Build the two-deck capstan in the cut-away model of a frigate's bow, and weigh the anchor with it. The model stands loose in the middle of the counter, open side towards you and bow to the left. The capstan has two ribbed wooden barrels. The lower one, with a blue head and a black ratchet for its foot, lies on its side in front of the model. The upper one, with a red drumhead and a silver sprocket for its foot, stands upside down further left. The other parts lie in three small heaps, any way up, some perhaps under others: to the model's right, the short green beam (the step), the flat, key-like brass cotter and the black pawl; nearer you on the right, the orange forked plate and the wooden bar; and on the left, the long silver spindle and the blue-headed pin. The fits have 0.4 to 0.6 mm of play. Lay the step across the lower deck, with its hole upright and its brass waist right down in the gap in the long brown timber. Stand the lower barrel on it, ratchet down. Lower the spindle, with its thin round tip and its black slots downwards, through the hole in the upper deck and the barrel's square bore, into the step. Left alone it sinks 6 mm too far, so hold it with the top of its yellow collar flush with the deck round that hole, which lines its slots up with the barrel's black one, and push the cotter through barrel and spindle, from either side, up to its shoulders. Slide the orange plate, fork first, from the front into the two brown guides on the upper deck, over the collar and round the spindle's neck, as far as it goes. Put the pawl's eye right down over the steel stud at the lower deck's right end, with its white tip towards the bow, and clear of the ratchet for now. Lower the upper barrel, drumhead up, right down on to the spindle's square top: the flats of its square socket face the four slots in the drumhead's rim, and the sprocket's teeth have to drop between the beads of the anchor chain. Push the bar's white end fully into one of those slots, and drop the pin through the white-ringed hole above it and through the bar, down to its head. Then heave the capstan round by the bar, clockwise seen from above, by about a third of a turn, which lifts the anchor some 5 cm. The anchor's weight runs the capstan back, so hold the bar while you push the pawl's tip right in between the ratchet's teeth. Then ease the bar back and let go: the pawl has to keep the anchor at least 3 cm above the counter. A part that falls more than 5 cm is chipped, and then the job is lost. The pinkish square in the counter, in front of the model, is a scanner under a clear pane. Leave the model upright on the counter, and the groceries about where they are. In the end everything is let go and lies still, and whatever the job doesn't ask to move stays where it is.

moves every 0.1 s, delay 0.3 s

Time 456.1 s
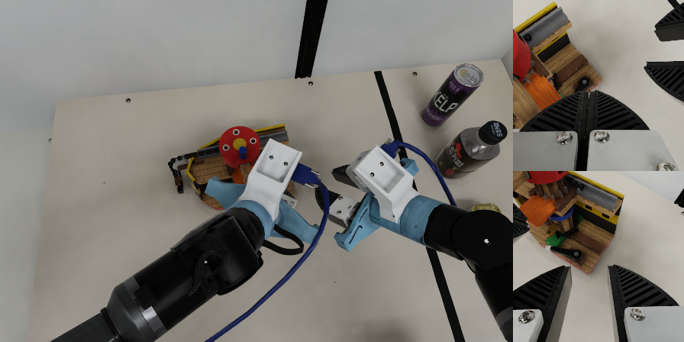C567 R529640302449566554570496571033 L509637298527580554589500455000

R482521500506515505491 L481494500502495498500
R478524499507515506491 L479494501502495499500
R481521500506513506494 L481494502502496499500
R479521498509511507492 L480494504502496499500
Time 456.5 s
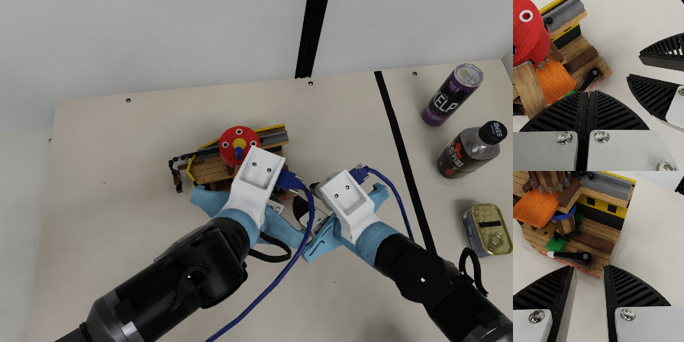C567 R521648300456564564580495560022 L504637296524580555591500459000

R475521496511510507493 L479494504502495499500
R476519495510509507500 L480494504503495499500
R476517497511508507492 L478494506503495499500
R478516500511507507493 L478495507503495499500
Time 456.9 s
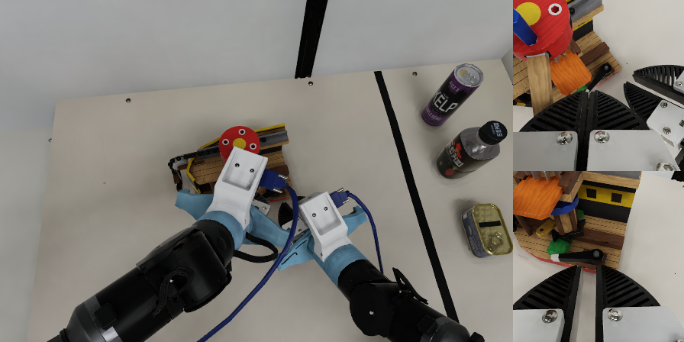C567 R515658299463558572588498547010 L498637296522580555593500463000

R483512501510506506500 L482494507502496499500
R487507508507503505500 L482494507502497499500
R490504513505501503500 L483494507503497499500
R490502516503500502500 L483494506503497499500
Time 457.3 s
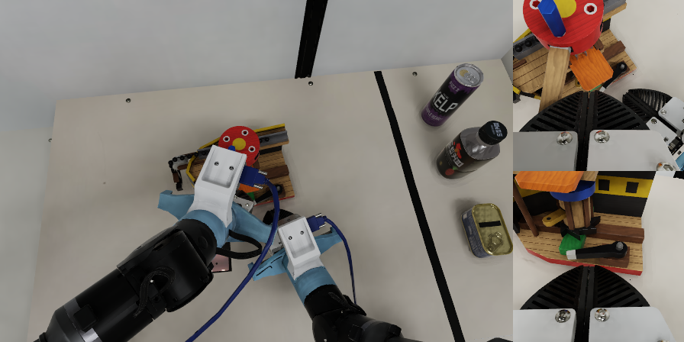C567 R507665297466549580592498539000 L492637297519580557595500469000

R489500513503499502500 L488494505502498499500
R491498509503499502500 L489494505502498500500
R492497505503499502500 L489494505502498500500
R493496504503499502500 L489494505502498499500
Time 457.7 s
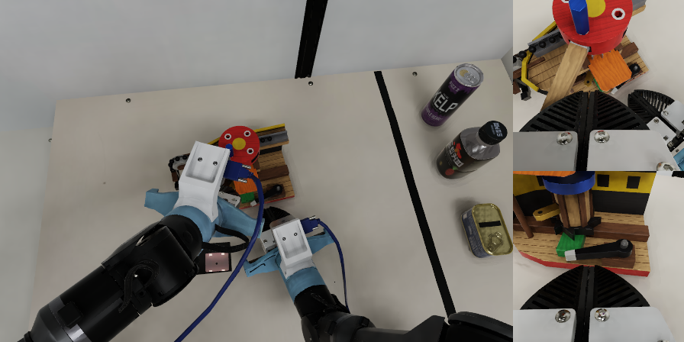C567 R506669300468546583593498536000 L487637299516580557596500473000

R493495503503498501500 L488494505502498500500
R493495503503498501500 L487495504502498500500
R493495503503498501500 L489495503502498500500
R495496503 L491495502
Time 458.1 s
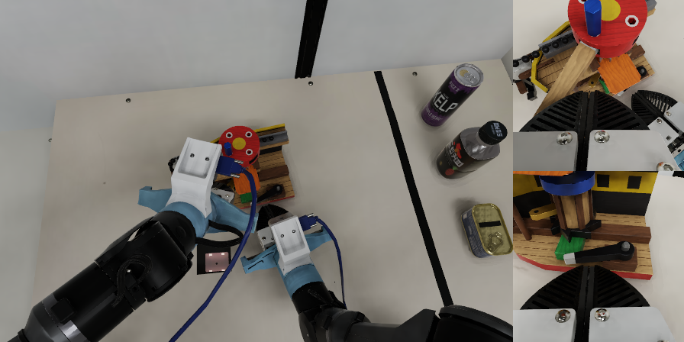C567 R505669300469546583593499536000 L484637300515580558597500475000

R497497502 L494495502
L495494502
L496494502
L496494501
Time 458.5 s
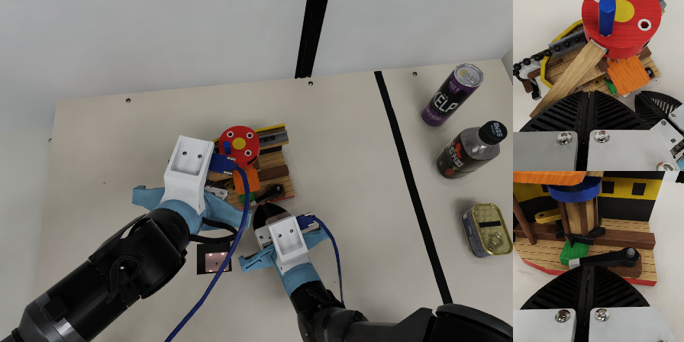C567 R504668301467544583593499538000 L482637301514580558597500477000

L496495501
L496495501
L498497501
L499498501
hold
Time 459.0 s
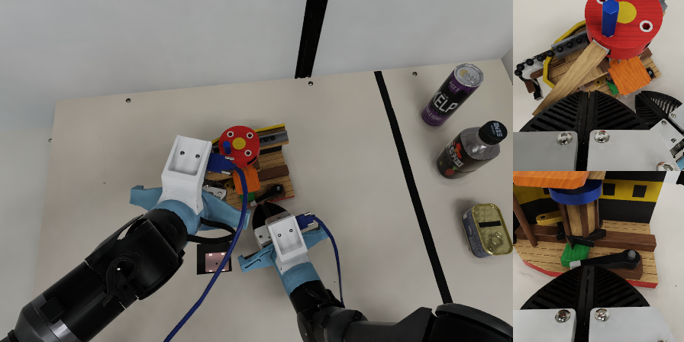C567 R504668301467544584593499538000 L482636301514580559597500477000

hold
hold
R499500504
R497500508
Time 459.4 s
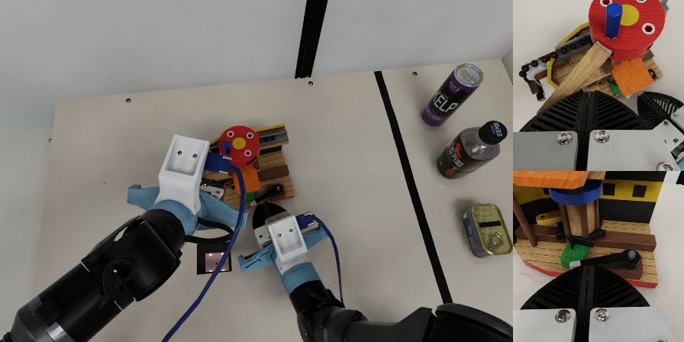C567 R504668301467544584593499538000 L481636301514579559597501477000

R495500510
R494501510
R495504506
R496505505
R496505504
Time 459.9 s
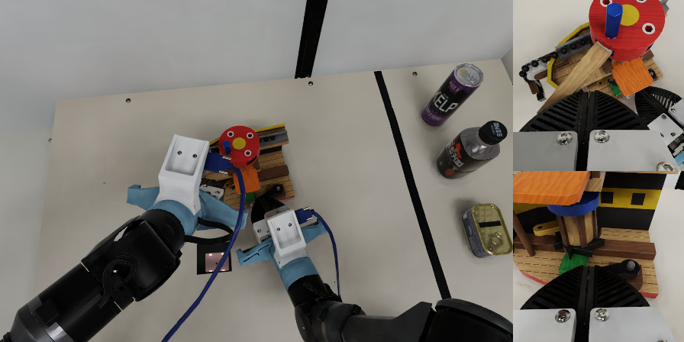C567 R503667304467542585593500537000 L481636301514579559597501477000

R496504505
R497504505
R497505506
R497505506
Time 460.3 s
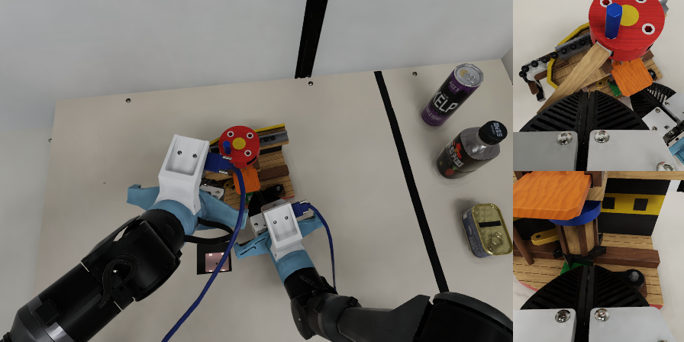C567 R501667307467542585593500537000 L481636301514579560597501477000

R498505503
R499505500
R500504500
R500504500
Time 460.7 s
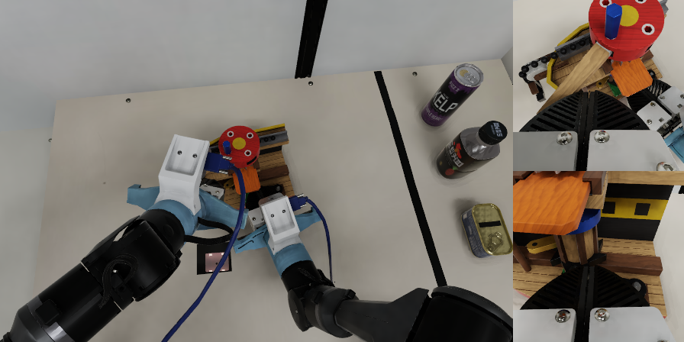C567 R500667309467542584593500537000 L481636301514579560597500477000

R500504499
R500504500
R500504499
R501503500
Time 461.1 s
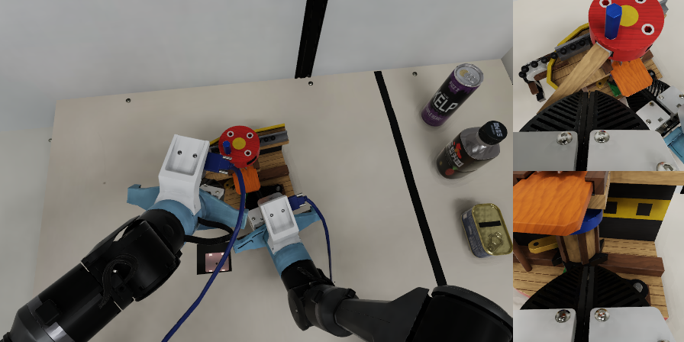C567 R500667309466542584593500537000 L481636301514579560597500477000

R501503500
R502502500
R502502500
R502502500
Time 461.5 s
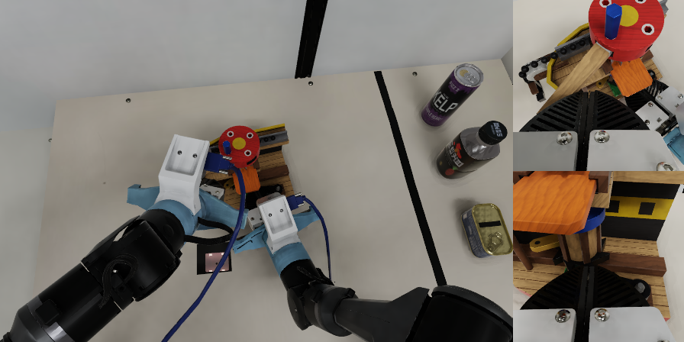C567 R500667309466543584593499538000 L481636301514579560597500477000

R501502500
R501502500
R501502500
R501502500
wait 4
R501501499
hold
hold
L504500499500501500500
L508500498500502500500
L511500497
L512499497500503500500
L513499497500503500500
L513501497500503500500
L514502496500504500500
